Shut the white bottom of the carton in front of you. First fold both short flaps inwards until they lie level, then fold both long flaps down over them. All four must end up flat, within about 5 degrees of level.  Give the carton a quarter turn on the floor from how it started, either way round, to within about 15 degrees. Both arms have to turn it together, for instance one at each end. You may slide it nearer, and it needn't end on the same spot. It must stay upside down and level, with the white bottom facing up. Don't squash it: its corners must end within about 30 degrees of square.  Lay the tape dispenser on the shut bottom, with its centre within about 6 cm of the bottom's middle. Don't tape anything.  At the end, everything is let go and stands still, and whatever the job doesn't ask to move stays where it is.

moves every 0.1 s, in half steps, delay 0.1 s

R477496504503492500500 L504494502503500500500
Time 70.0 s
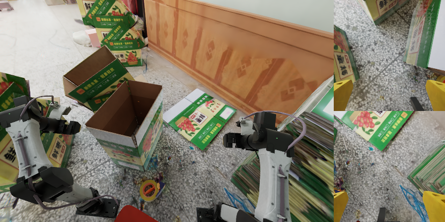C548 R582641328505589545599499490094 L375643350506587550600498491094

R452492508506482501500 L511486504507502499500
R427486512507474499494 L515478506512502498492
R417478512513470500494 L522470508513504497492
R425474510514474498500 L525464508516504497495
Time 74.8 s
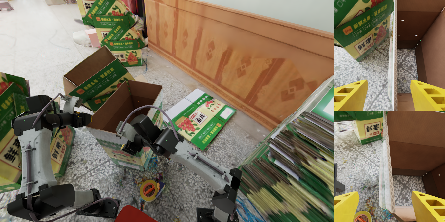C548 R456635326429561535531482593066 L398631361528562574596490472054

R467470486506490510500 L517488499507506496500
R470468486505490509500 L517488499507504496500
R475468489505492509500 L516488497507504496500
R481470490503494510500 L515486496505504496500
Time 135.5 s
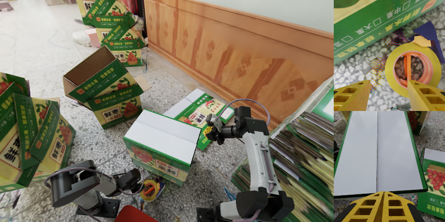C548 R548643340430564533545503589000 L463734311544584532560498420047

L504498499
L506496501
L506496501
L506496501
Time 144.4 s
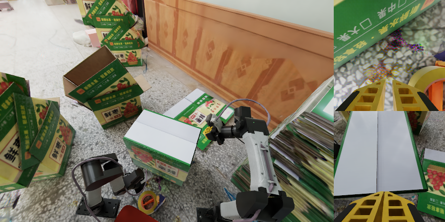C548 R548643339430564533545503589000 L468741312547584529555499416009

L521476469500550500511
L523484462500554500516
L525488464502554499511
L526488475503544495505
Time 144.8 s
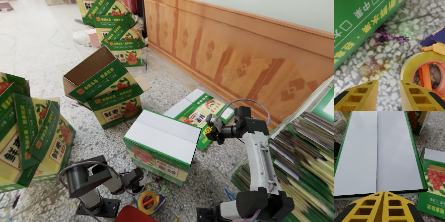C548 R548643339430564533545503589000 L468738307549586517536498407029

L526488478503540495511
L525490480502536496511
L523490481502534496505
L524490482502532493500
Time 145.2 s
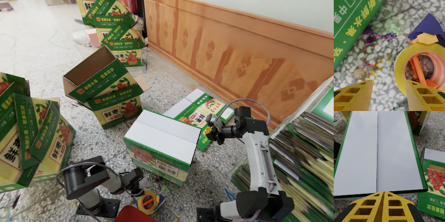C548 R548643339430564533545503589000 L469738303550586508520497402041

L524490482501530494506
L523490481502530496506
L524490482502528496500
L525490490502522493500
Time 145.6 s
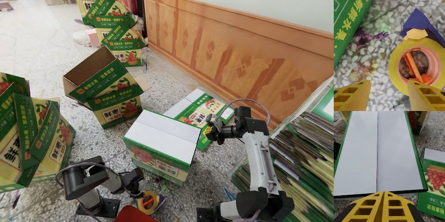C548 R548643339430564533545503589000 L469738300550587502509497400047

L523490494502516493500
L520492496501512494500
L522492498501510494500
L522492498501508494500
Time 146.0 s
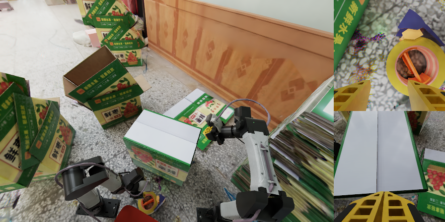C548 R548643339430564533545503589000 L469738299550586500505497400047

L520492499501508494500
L514494498499506496500
L509498498
L503500497
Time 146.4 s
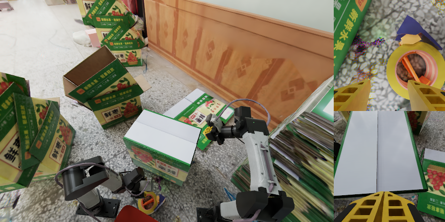C548 R548643339430564533545503589000 L472737299553585499502497400047

hold
hold
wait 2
L499512498
L499522496
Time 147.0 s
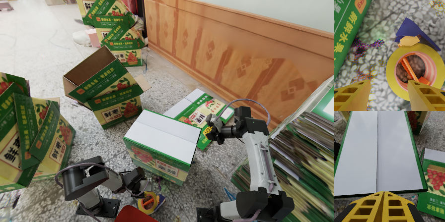C548 R548643339430564533545503589000 L472736299553585498501497400047

L501534494500496500500
L496542493
L487550490497492503500
L481552490497492505500
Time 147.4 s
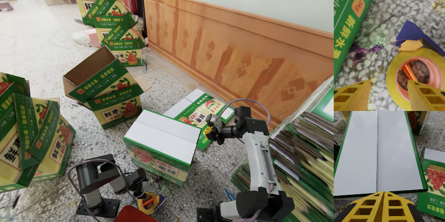C548 R548643339430564533545503589000 L475741299556583499499499400047

L480548488495492507500
L482544491496492508500
L486538496499492506500
L493534501500492503500
